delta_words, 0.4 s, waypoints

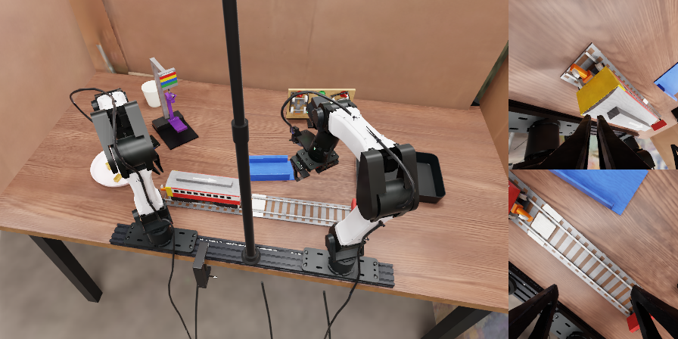R 154 775 662, -18 98 9, 84 10 53, 70. L -280 798 693, 42 90 -8, 75 -29 60, 5. Camera 919, 0 75 66, 100 0 0

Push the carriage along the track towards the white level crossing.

R right 60 up 15 away 12 tipnear 4 cw 21 tipright 4 open 1 L right 0 close 1
